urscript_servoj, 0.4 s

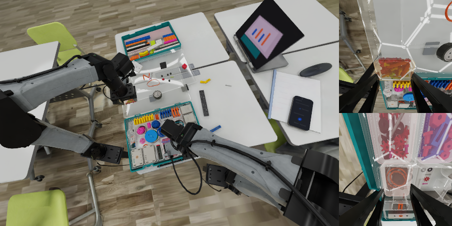R joints 65 86 45 -51 0 -50, 93 -110 27, -1 -2 -100, 91 42 -2, 51. L joints -22 94 68 -65 0 -46, 261 206 88, -2 0 -100, 42 -91 -1, 64. Camera 32 -94 618, 34 15 -93, 18 -98 -10
servoj([1.1351, 1.4979, 0.7909, -0.8862, 0.0002, -0.8687]) # right
rq_move(122) # right
servoj([-0.3754, 1.6401, 1.1921, -1.1387, 0.0068, -0.8048]) # left
rq_move(89) # left

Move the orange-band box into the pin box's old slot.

servoj([1.1331, 1.4243, 0.8506, -0.9555, -0.0015, -0.8710]) # right
rq_move(195) # left
